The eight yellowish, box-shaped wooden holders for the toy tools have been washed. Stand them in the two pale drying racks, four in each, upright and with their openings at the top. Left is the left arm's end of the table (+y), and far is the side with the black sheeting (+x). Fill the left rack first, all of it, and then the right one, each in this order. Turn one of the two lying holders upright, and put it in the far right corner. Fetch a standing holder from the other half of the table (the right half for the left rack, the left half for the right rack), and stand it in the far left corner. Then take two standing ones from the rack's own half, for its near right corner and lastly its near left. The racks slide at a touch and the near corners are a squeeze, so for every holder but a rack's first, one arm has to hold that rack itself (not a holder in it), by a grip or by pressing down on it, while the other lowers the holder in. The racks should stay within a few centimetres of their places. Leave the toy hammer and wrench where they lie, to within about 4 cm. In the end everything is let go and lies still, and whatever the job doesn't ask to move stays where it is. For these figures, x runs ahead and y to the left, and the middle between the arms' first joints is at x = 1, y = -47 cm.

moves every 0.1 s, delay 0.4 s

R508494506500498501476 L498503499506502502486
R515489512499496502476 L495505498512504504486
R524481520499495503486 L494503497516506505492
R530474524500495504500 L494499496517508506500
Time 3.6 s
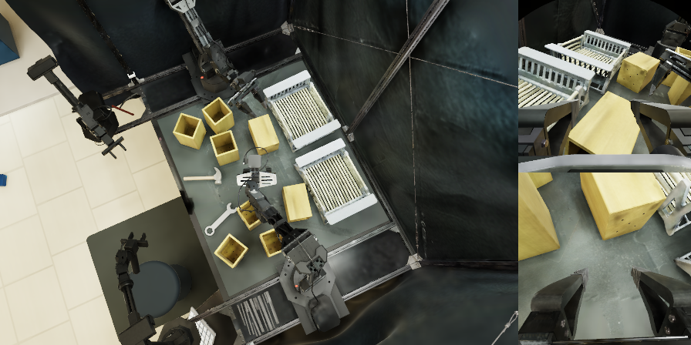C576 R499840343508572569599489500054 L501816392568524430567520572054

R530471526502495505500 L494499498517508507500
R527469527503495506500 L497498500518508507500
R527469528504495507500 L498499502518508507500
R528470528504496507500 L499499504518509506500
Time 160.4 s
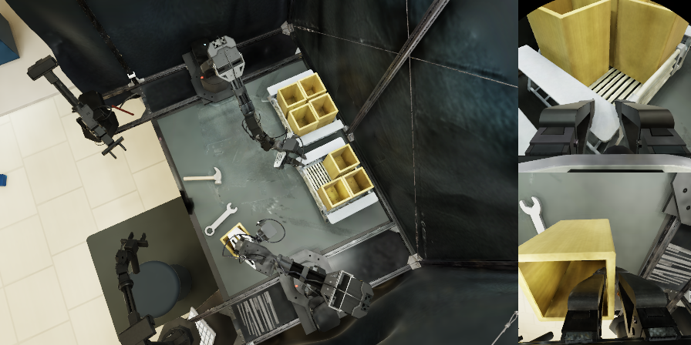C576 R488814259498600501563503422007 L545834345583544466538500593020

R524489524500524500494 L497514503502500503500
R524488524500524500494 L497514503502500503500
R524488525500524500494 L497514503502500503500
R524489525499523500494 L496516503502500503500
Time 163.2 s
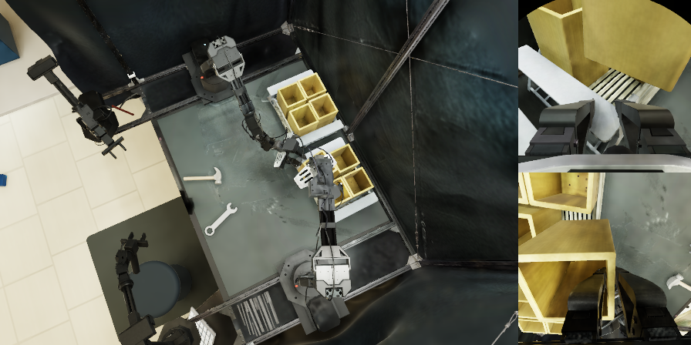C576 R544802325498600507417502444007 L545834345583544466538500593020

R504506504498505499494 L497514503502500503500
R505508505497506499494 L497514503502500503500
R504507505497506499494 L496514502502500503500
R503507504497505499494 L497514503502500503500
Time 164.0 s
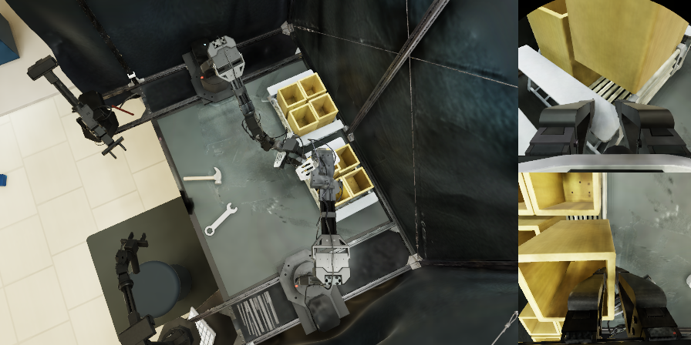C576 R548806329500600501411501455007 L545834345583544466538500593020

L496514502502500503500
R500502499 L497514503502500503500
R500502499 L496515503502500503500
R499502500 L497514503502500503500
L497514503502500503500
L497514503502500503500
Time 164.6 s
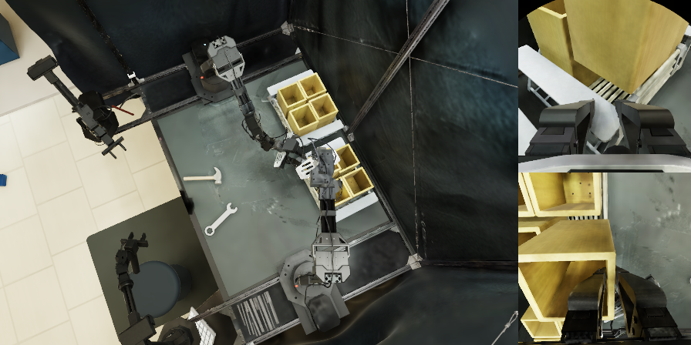C576 R548807330501600501410501457007 L545834345583544466538500593020

L497514503502500503500
L497514503502500503500
R502502500 L497515503502500503500
R505503500501499499494 L496515503502500503500
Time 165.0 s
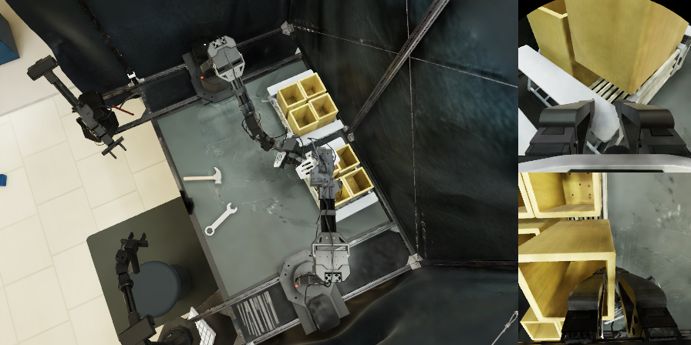C576 R548807330501600500410501457007 L545834345583544466538500593020

R506503499 L497514503502500503500
R507504498 L497514503502500503500
R508504497501500498494 L496515503502500503500
R507503498 L497514503502500503500
R506503498 L497514503502500503500
R505504498 L497514503502500503500
R504503497 L496514502502500503500
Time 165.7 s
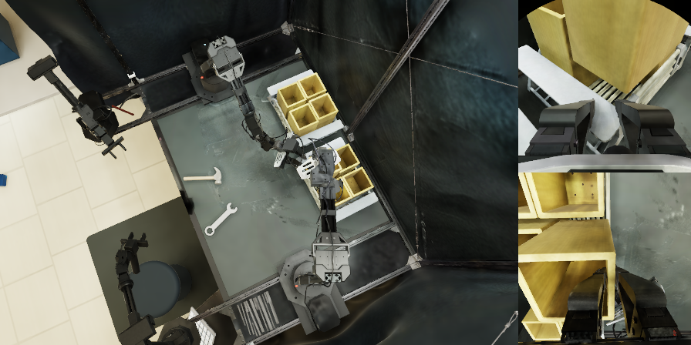C576 R550809330502600500410502457007 L545834345583544466538500593020

R504504497 L497514503502500503500
R505506497 L497514503502500503500
R504505498 L497514503502500503500
R504506498 L497514503502500503500
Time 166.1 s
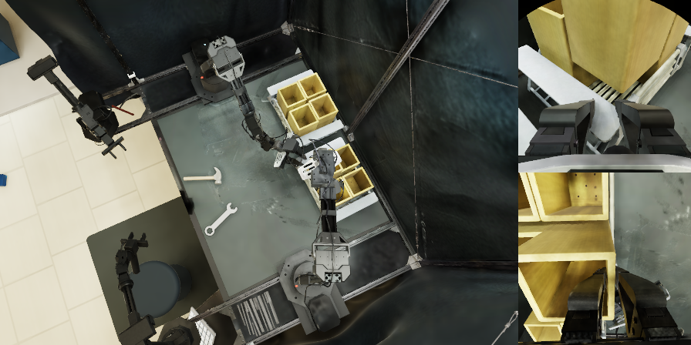C576 R551810330503600501410503457007 L545834345583544466538500593020

R504507498 L497514503502500503500
R504507498 L496514502502500503500
R504507498 L496514502502500503500
R504508498 L497514503502500503500
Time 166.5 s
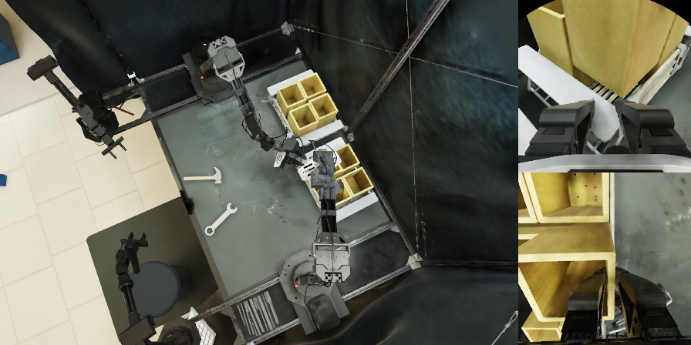C576 R551812330503600501410503457007 L545834345583544466538500593020

R504508498 L496515503502500503500
R504508498 L497514503502500503500
R504509498 L497514503502500503500
R504508498 L496514502502500503500
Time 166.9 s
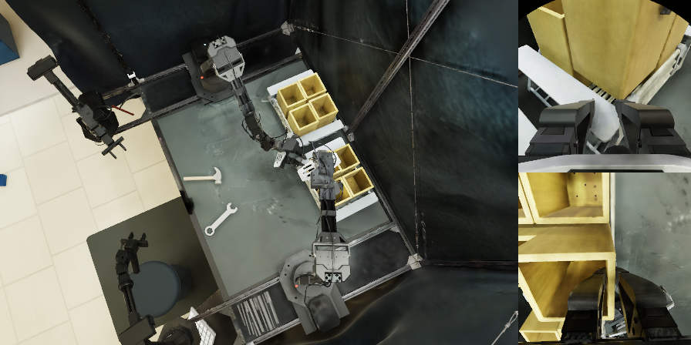C576 R551814330503600501410503457007 L545834345583544466538500593020

R504509498 L497514503502500503500
R504510498499500501494 L497514503502500503500
R504509498 L497514503502500503500
R504510498 L497514503502500503500
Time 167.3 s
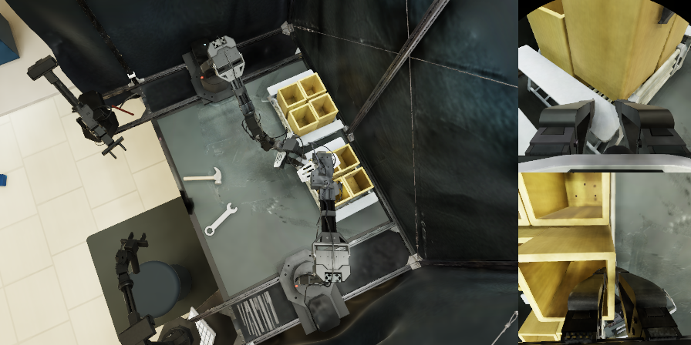C576 R551816330503600502410504456007 L545834345583544466538500593020

R503511498 L496515503502500503500
R503510498 L497514503502500503500
R504509499499500501494 L497514503502500503500
R504510498 L497514503502500503500
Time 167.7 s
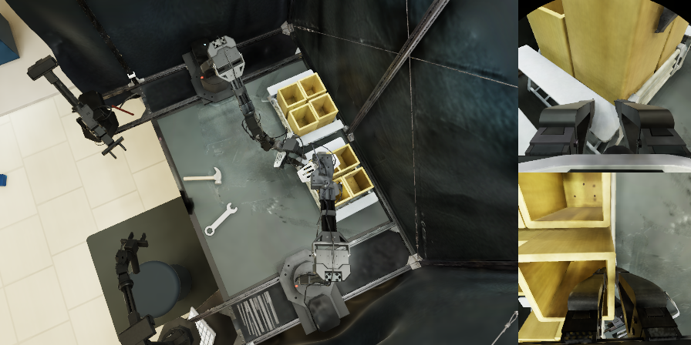C576 R551818330502600502410503457007 L545834345583544466538500593020

R504509498 L497514503502500503500
R503509498 L497514503502500503500
R503510498 L497514503502500503500
R503510498 L496514502502500503500
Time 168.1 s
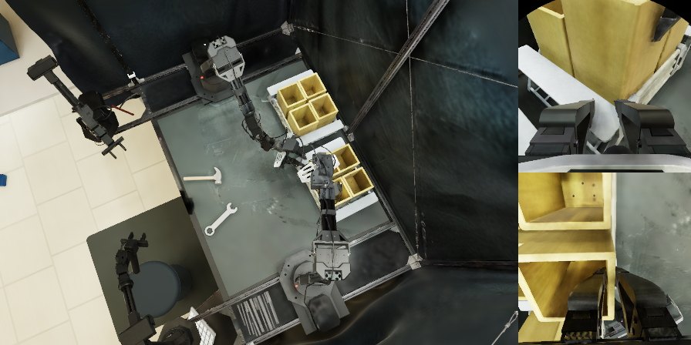C576 R551821330502600501410502457007 L545834345583544466538500593020

R503510498 L497514503502500503500
R503511498 L497514503502500503500
R502509498 L497514503502500503500
R502510498 L497514503502500503500
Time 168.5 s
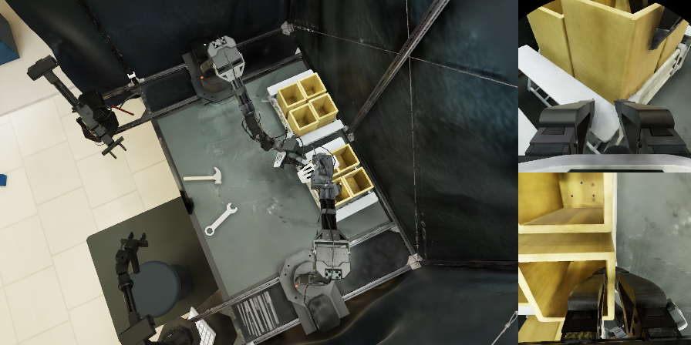C576 R551823330501600501410502457007 L545834345583544466538500593020

R502511498 L497514503502500503500
R502510497 L497514503502500503500
R502509497 L497515503502500503500
R502509498 L497514503502500503500
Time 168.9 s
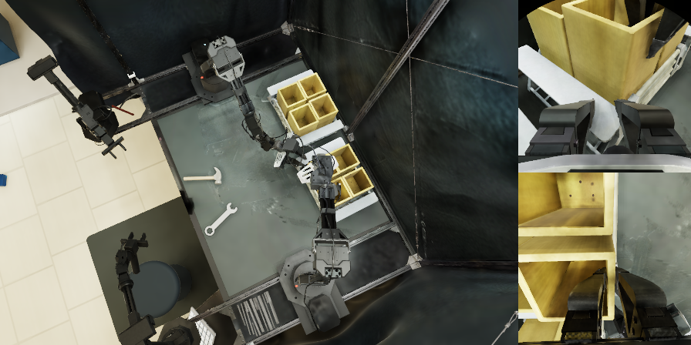C576 R551826330501600501410501456007 L545834345583544466538500593020

R502509498 L497514503502500503500
R502511497 L497514503502500503500
R502512498 L497514503502500503500
R500500500500500500494 L497514503502500503500
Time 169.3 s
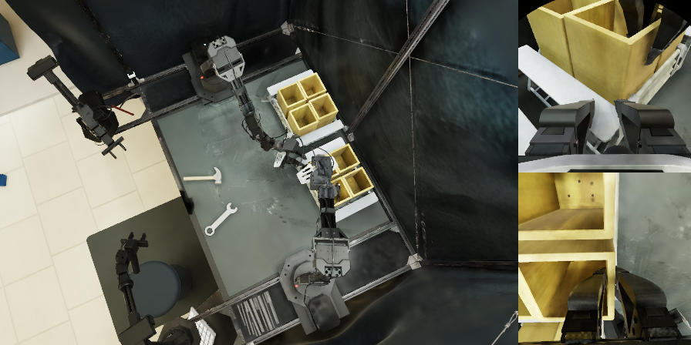C576 R551828330501600501410502456007 L545834345583544466538500593020

R500500500 L496514502502500503500
L497514503502500503500
L497514503502500503500
R501501500500500500514 L497514503502500503500
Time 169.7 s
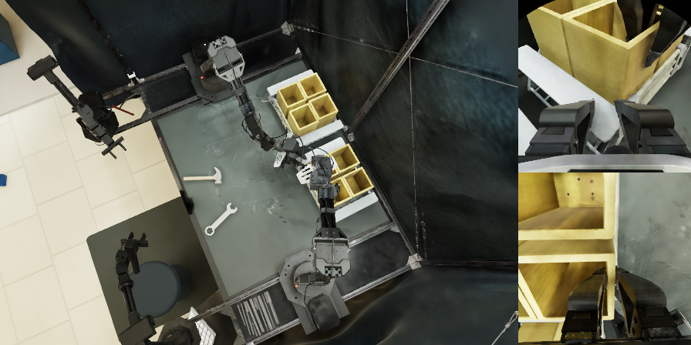C576 R551829331501600502410502456007 L545834345583544466538500593020

R501501500500500500512 L497514503502500503500
R500501500500500500509 L497514503502500503500
L496514502502500503500
R500490500500500500508 L497503503502500503500
R499480500500500500508 L497493503502500503500
R500470500501500500505 L489485506
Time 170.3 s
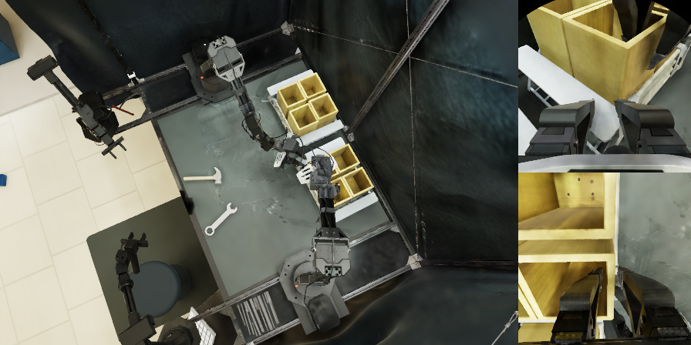C576 R551829331501600502410502456018 L545834345583544466538500593020

R500463500 L482477507
R498460495 L475473508
R496460491 L469474508
R492465483501500500528 L468477510499500500534
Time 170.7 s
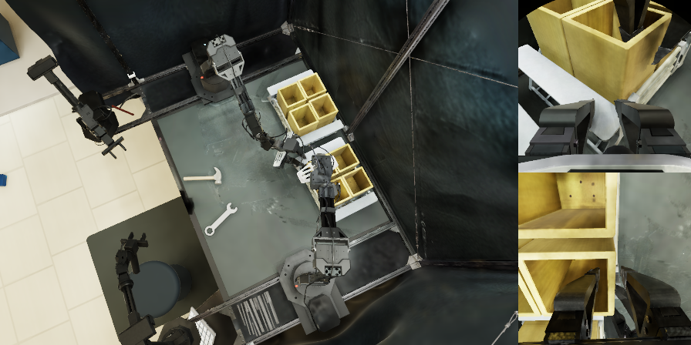C576 R551826331501600501410501456025 L544833346582547467538498593020

R490472479501499500528 L471480510499500500534
R491480483501499500516 L480487507500500500521
R491487482 L485491505
R492491483 L487493504
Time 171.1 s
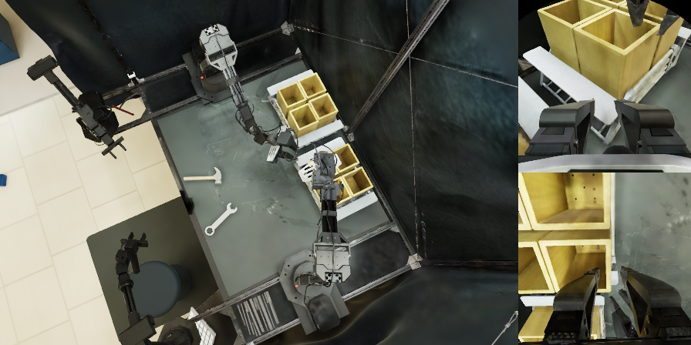C576 R551815329501600501410502457031 L537826350582548468537499593026

R493493482 L488493503
R493494484 L489495503
R495495489 L492496501
R495497491 L495498500
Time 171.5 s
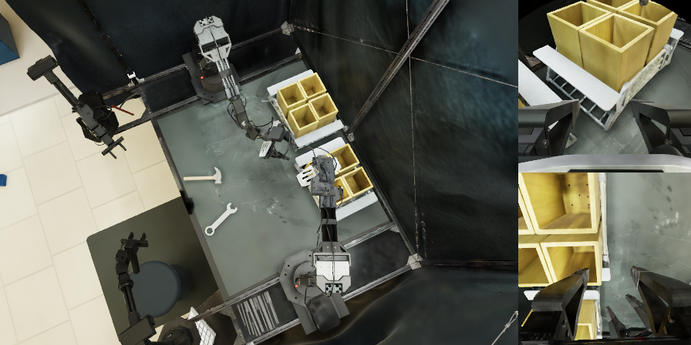C576 R549808323501600502410502457053 L530821353582548468537499593053

R495497490 L497500500
R495496489 L498500499
R495496489 L498499499
R495497489 L498499499
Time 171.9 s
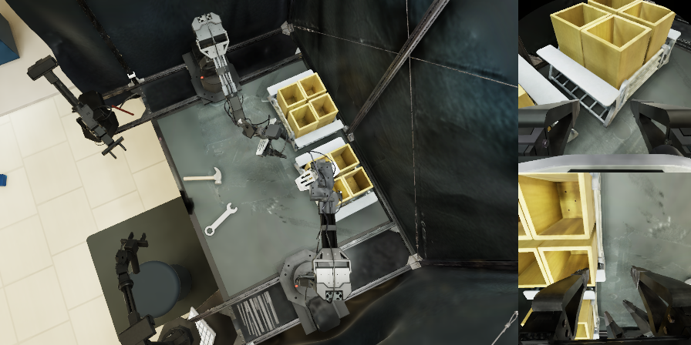C576 R547806320501600502410502457053 L528820354582548468536499593053

R496498491
R496499493
R498500496
R498500496
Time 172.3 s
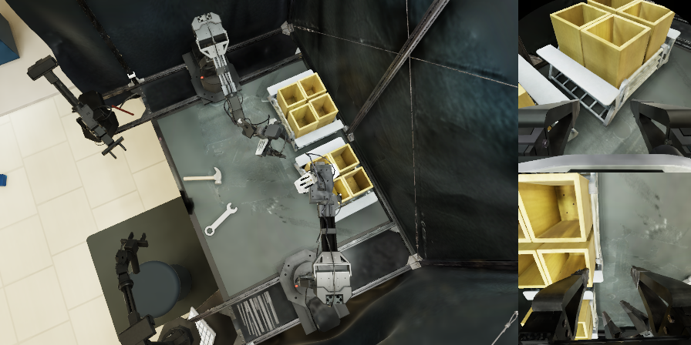C576 R546805317501600502410502457053 L527819354582548468537499593053

R497500497
R498500497
R498500497
R499501498
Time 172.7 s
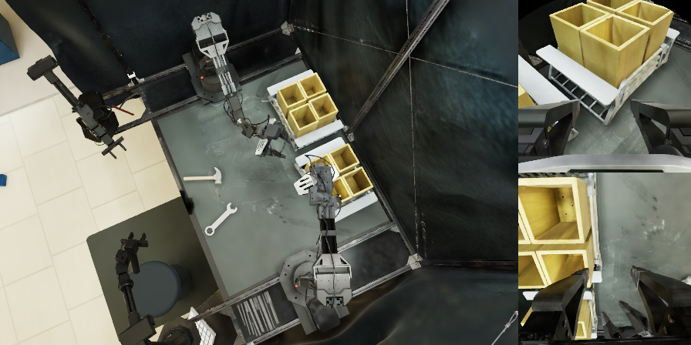C576 R546804316501600502410502457053 L527819354582548468537499593053

hold
hold
hold
hold
hold
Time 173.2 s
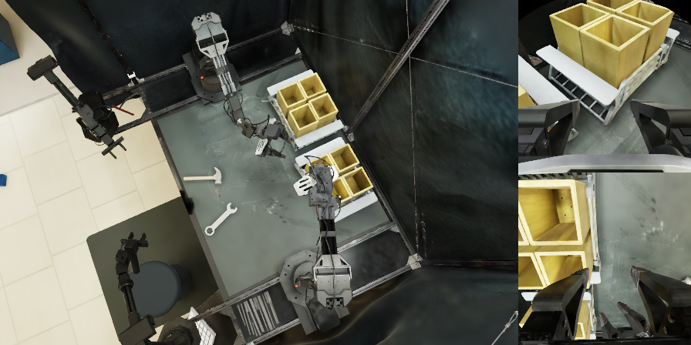C576 R546804316501600502410502457053 L527819354582548468537499593053

hold
hold
hold
hold
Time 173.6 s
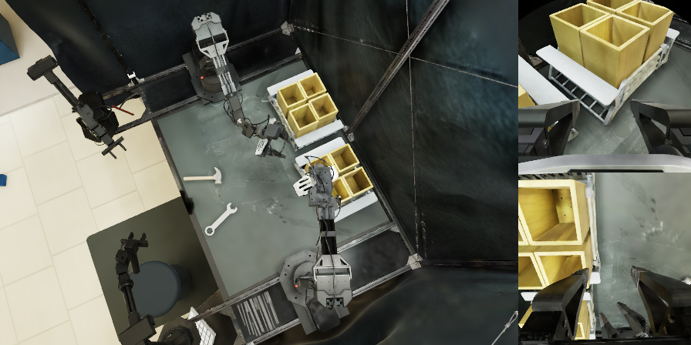C576 R545804316501600502410502456053 L527819354582548468537499593053

hold
hold
hold
hold
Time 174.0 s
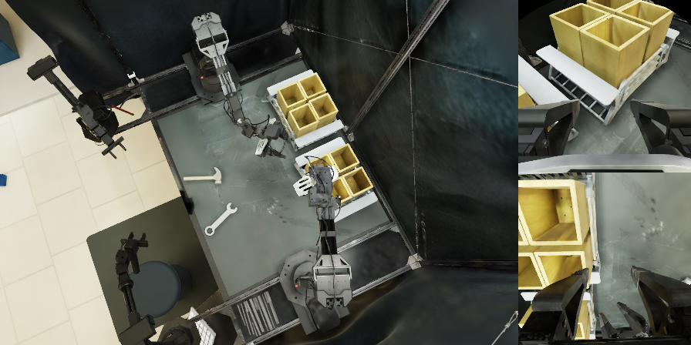C576 R545804316501600502410502456053 L527819354582548468537499593053

hold
hold
hold
hold
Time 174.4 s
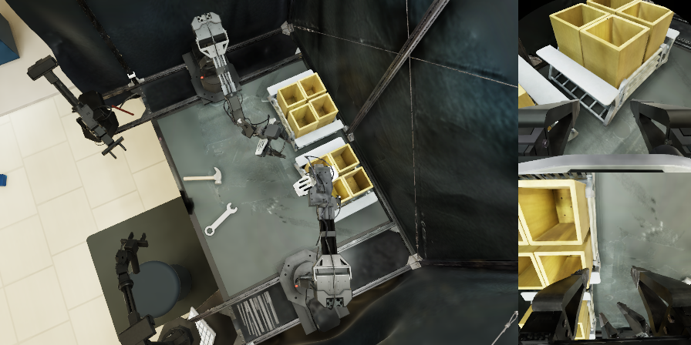C576 R545804316501600502410502456053 L527819354582548468537499593053

done
